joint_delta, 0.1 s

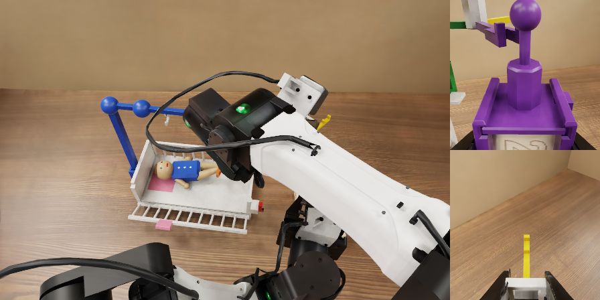R joints 43 109 103 -76 69 80, 385 -111 285, 67 -65 -36, -69 -72 1, 22. L joints -69 112 52 58 -56 0, 295 -132 188, 97 -23 -3, -23 -97 -2, 42. Camera 7 -5 703, 60 6 -80, 5 -100 -4

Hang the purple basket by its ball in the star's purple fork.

R500500500500500500489 L506490502488511479488
